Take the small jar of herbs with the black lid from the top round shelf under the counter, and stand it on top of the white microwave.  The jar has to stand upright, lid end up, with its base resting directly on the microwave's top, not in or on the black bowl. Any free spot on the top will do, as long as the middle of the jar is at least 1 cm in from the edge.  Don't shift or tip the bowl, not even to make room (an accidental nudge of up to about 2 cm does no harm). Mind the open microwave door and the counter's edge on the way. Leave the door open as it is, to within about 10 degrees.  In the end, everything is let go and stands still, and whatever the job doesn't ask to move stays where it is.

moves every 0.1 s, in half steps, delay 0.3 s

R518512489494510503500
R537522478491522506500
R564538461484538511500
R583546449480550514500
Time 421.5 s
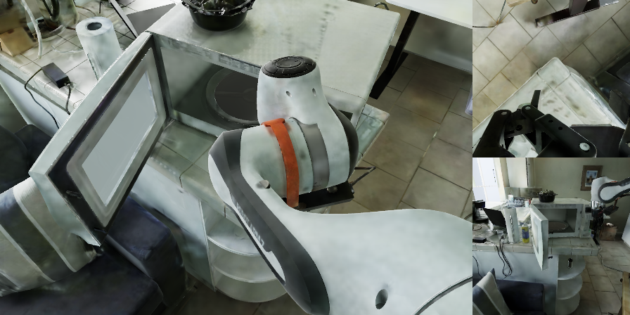C552 R525656331510599493402508482085e541562220

R598554445477558518500
R604560446473564521500
R608564455473568523500
R610568465471570523500
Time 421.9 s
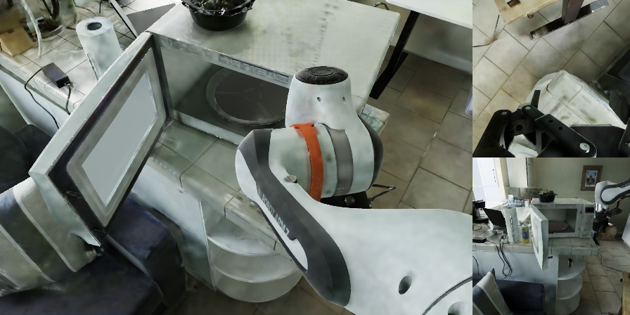C552 R535662326503599485400503498085e542562221

R605574476472570525500
R601578487472570525500
R590584505474568525500
R582592519476568526500
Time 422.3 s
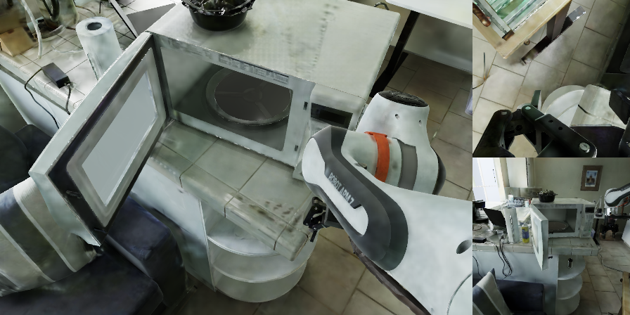C552 R552672319485596475405493531085e543562226

R565606534478566528500
R556618545478564528500
R544630555483562529500
R535638563485562531500
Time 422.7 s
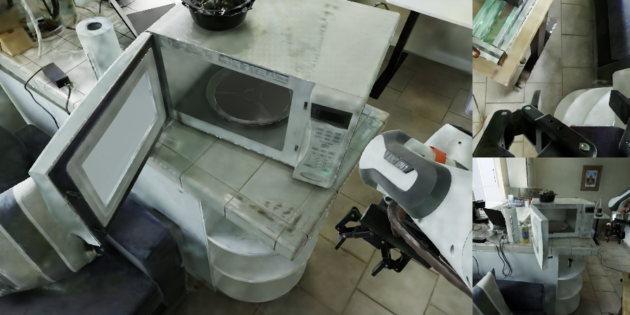C552 R564684317461589474424485564085e545563241

R520640572487560533500
R511638575490560534500
R494632582492558538500
R482622586495558541500
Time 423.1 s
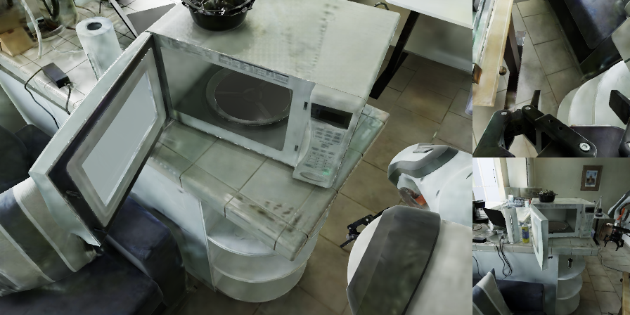C552 R568702323440578485454481587085e549570264

R471612592499556545500
R467604595502556546500
R460594598502558546500
R456586601504558546500
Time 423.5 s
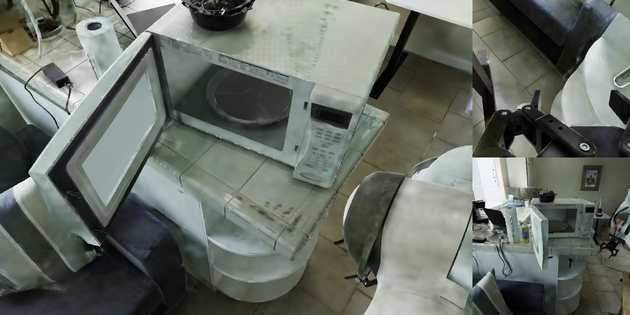C552 R566722333425566505488480597085e556584284

R451576604504558546500
R445570607504558548500
R439560610502558548500
R434554613500558549500
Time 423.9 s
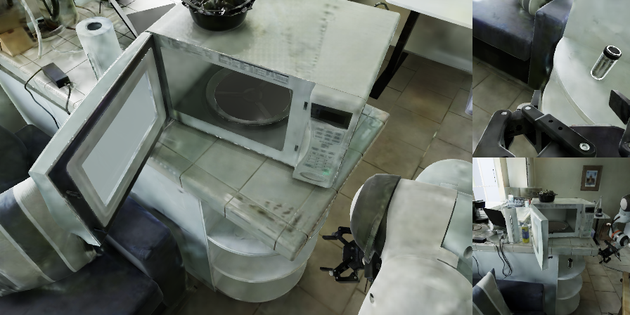C552 R558737346418549530523481595085e564600294

R432544611499552545500
R431538607499546541500
R441526593497536533500
R451518579498528527500
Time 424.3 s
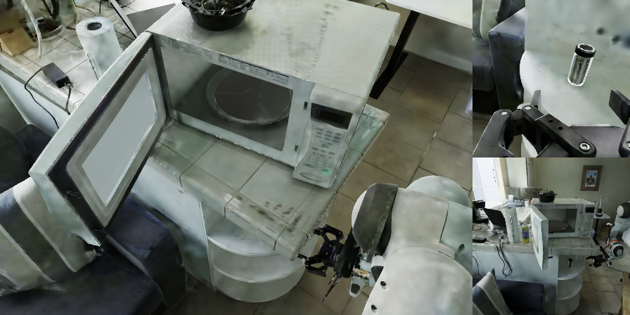C552 R547747361422530555554488583085e569613299

R475510555497518519500
R496504535498510511500
R510500523497506507500
R515498518497506505500
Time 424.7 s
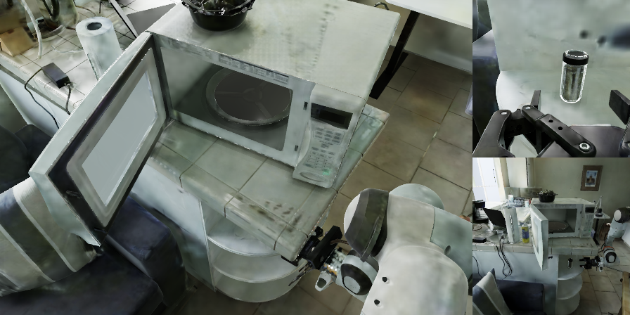C552 R535752373429519568569497573085e569622303

R513498514497504505500
R510498512497504505500
R508500509
R505500505
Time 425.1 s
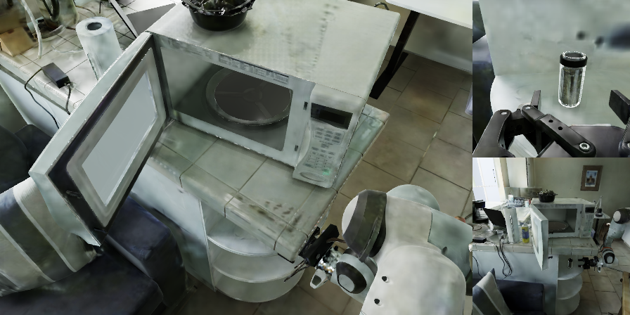C552 R534753375430518569570498571085e569624303

hold
hold
hold
hold
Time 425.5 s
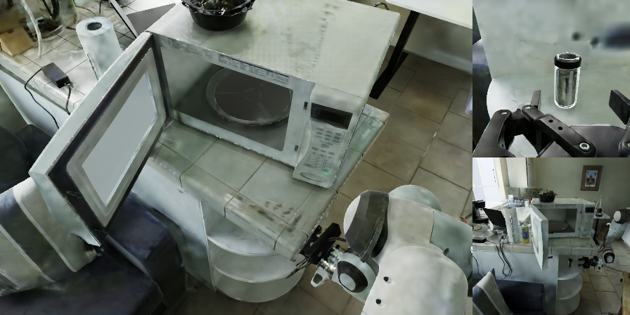C552 R536752376431517570571500570085e570624303

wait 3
R480508516502502500500
R463514531
R445520548502506502500
R434526556504506501500
R448524539
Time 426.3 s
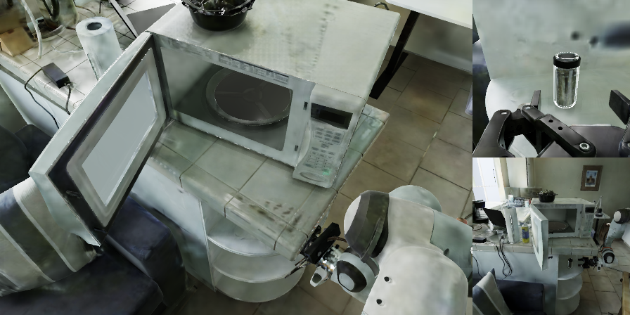C552 R535752377432517571572501569085e570625303

R454522538504502497500
R464520537503504495500
R475514531505504495500
R472512527505502495500
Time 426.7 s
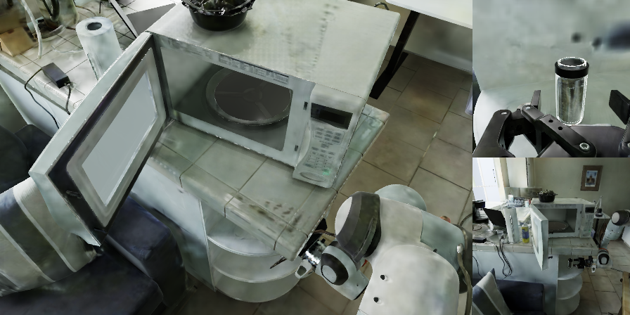C552 R527755385434515573575503567085e567629305

R474512525505500493500
R479512520505500493500
R484510511503498493460
R490510504503498493460
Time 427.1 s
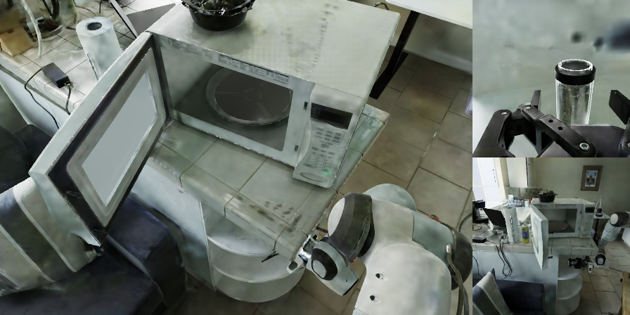C552 R523756390436514575576503564085e565631306

R494508499503498493460
R496506499503498493460
R494506499503498495460
R494506499503498495460
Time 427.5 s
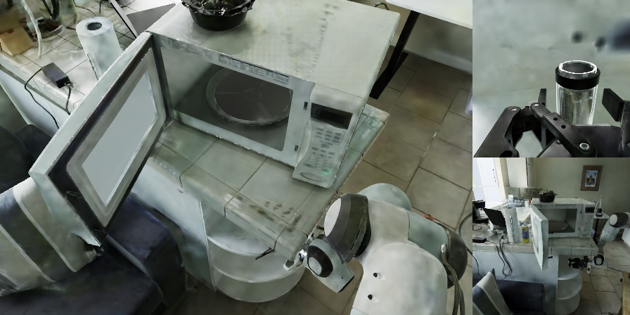C552 R521756392436514576577503564067e564632307

R496504499501498496460
R498504498502498498460
R499504496502500498460
R501504496
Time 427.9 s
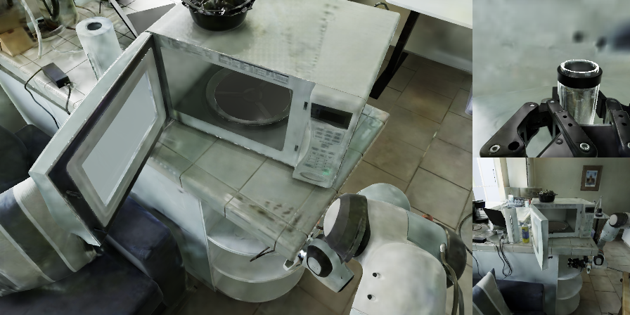C552 R521757392436514576576501565043e564633307

R501506496
R501506496
R501506496
R501496496
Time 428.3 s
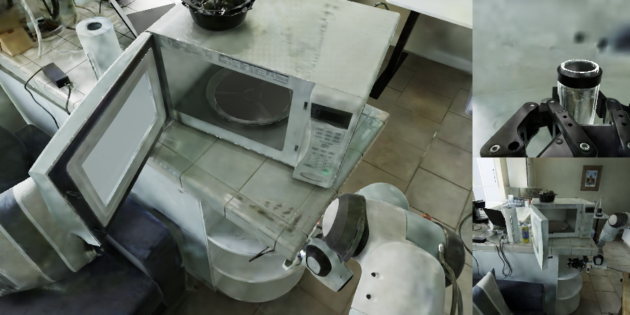C552 R520757392436514575576500565043e564632307

R501488496
R501474496
R501462496
R501462494
R501462494
R501462494
R501464494
R501466496
R501470496
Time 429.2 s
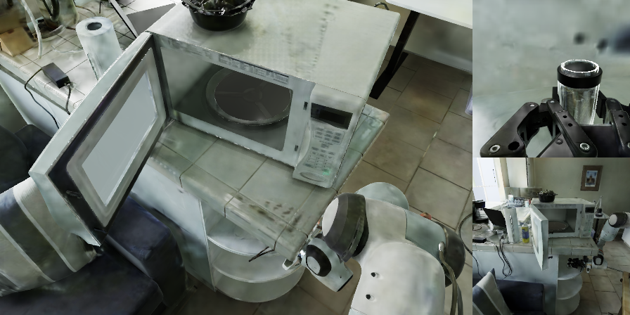C552 R520756392436514576576499565043e563632307

R502478498
R502488498
R502496498
hold
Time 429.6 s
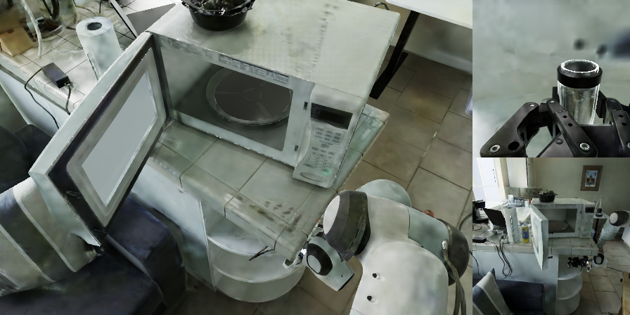C552 R520753392436514576576499565043e563629307

R502504502
R503504504
R503504504
R503504504
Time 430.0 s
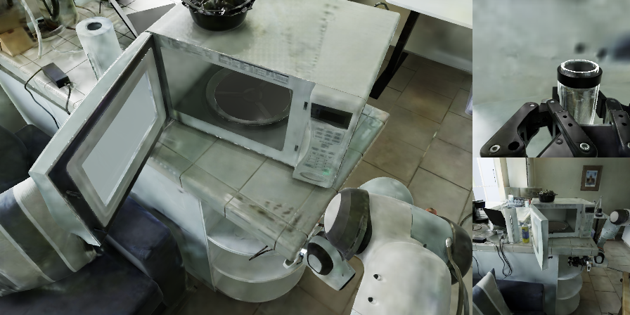C552 R520751391436515575576499565043e563627306

R503504504
R501504504
R501504504
R499504504
R499504504
R498504502
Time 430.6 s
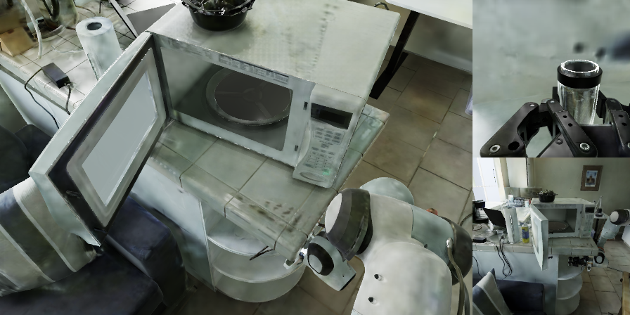C552 R521751391436515576576499564043e563627306

R498504502
R498502502
hold
hold
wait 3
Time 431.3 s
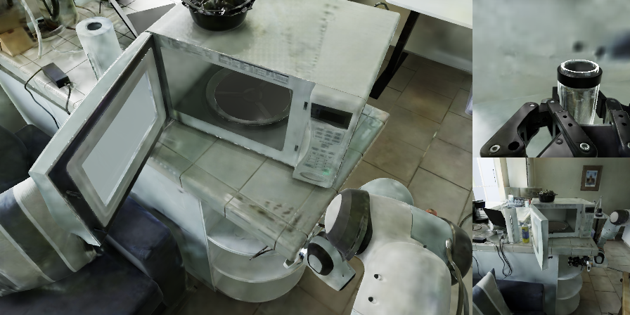C552 R521752391436515576577500564043e564628306

hold
R524494488
R551486475500498502490
R588480455
R616472440
R637460424
R646446414
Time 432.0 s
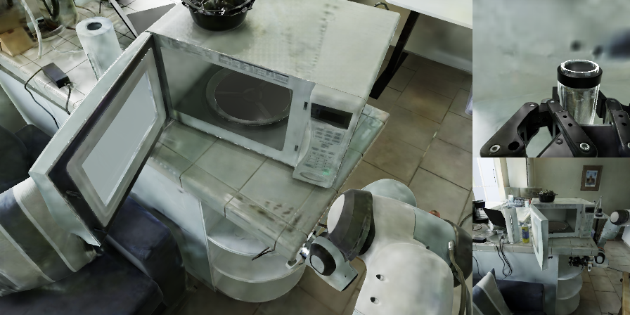C552 R524752391436515576576500565043e566628305

R647426412
R644410415500500502490
R636392418498504500490
R627380422498506500490
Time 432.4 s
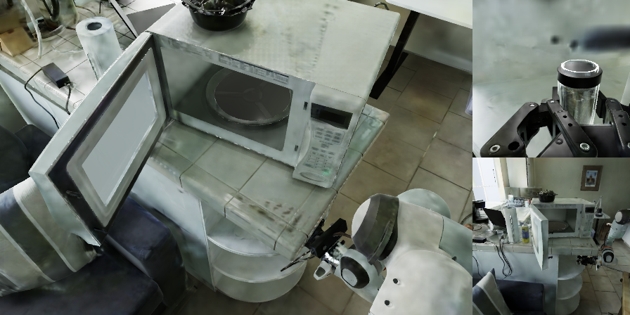C552 R545751381436514576576500565043e574625301

R613360426498508500490
R604346432498508500490
R584326445500508500490
R566310458500508502490
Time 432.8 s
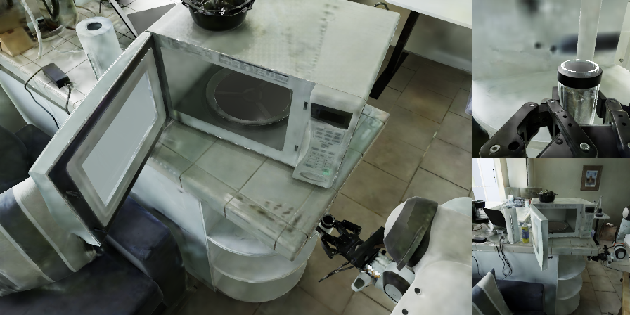C552 R569740371438515577578500562043e582616292

R538296475500508502490
R518290487500506502490
R503286495
R496290501500504500490
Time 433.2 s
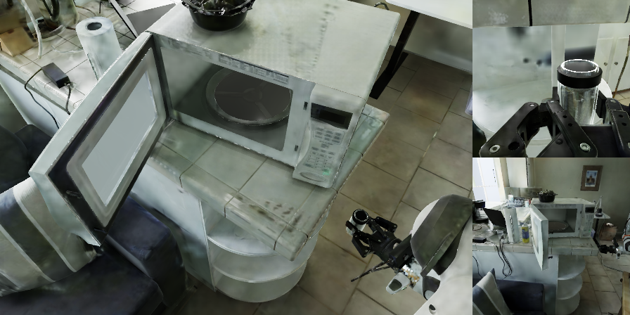C552 R586719365442515580581500559043e582601283

R493296505
R491300506
R487304506498504498490
R487304506
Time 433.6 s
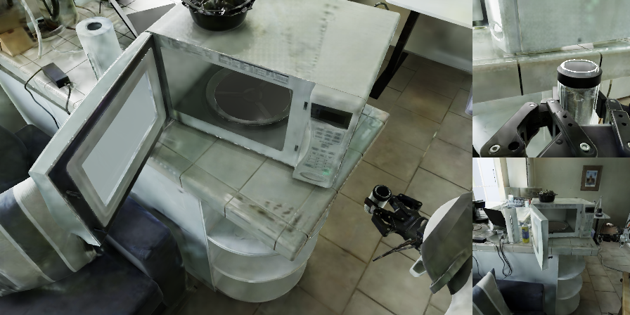C552 R590690368443513581582500557043e573583272

R487306504
R484308503498504500490
R484308503
R487308506498504500490
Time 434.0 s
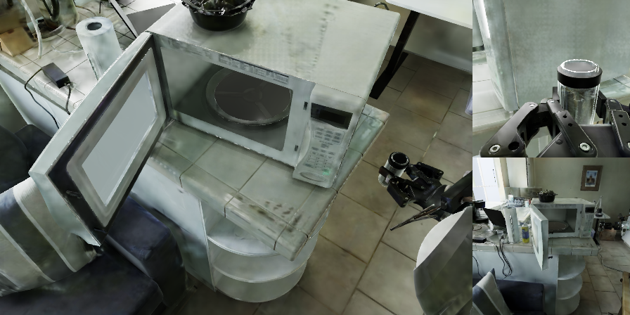C552 R591662372444513582583500556043e562572260

R487308508
R486308513
R477312518
R469316523
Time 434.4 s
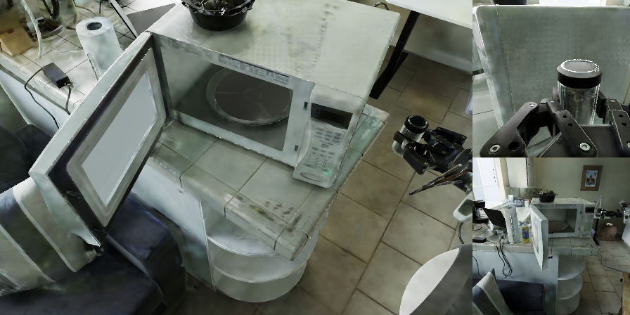C552 R591631375445514583583500555043e551565247

R447326535500500498490
R429336547500496498490
R397370562500492500490
R377400576500490500490
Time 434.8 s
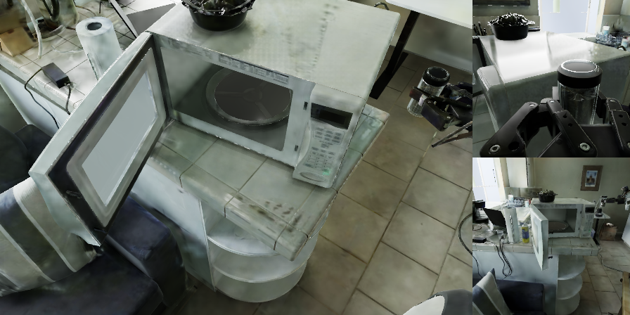C552 R589607378446514583584500555043e546562240

R364456584500488500490
R362496586498486500490
R381530577498488502490
R405548571501490504490
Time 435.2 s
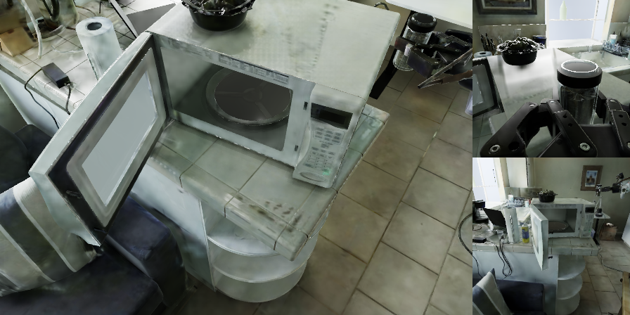C552 R573587387443514581581499558043e542562238

R437554557503494504490
R461552545505496503490
R481538530506498501490
R493528517508500501490
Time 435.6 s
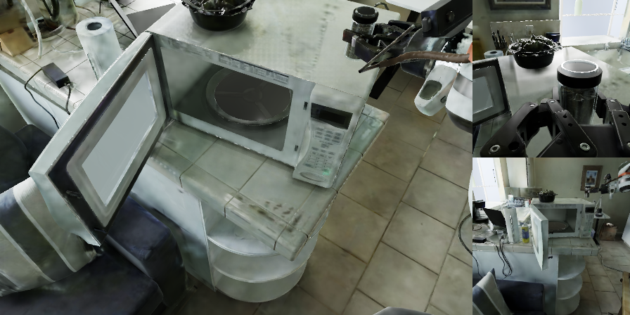C552 R554592397437517576577501564043e541562242

R498516511508500501490
R497512507508500501490
R496512503506500499490
R496518501506500499490
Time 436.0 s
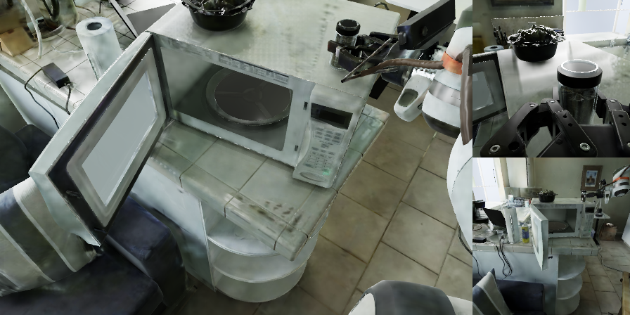C552 R551600401435517574576502565043e542563247

R496518501
R496518501
R494518501
R494518501
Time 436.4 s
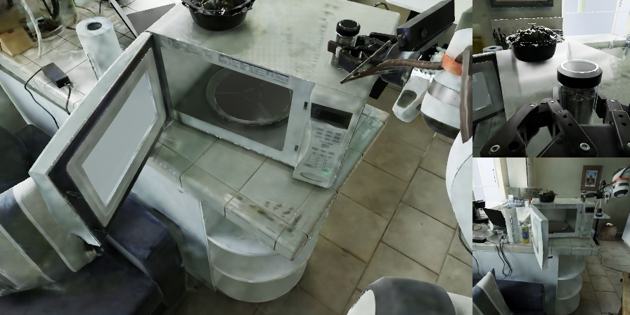C552 R551601401436516575576502565043e543563247

R496518499
R496518499
R496518499
R496518499
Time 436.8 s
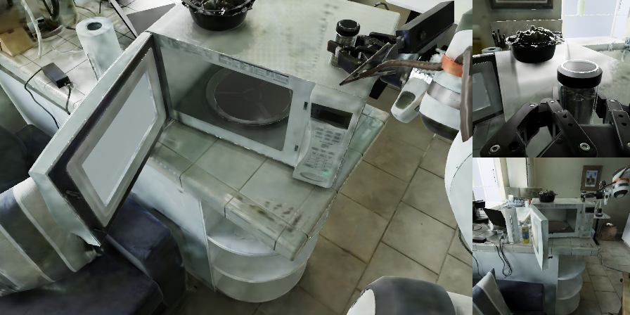C552 R551601402436514575576501565043e543563248

R496518499
R496514499500498498540
R496512499500498498540
R496508499498498498540
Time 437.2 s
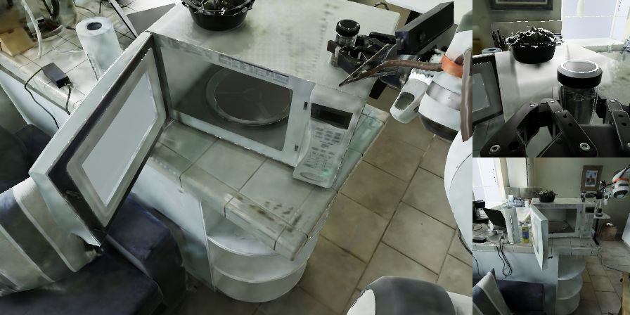C552 R551601402436514576576500565043e543563248

R498494498500500498534
R515476479500500500525
R530464462502500500516
R550452435502500500507
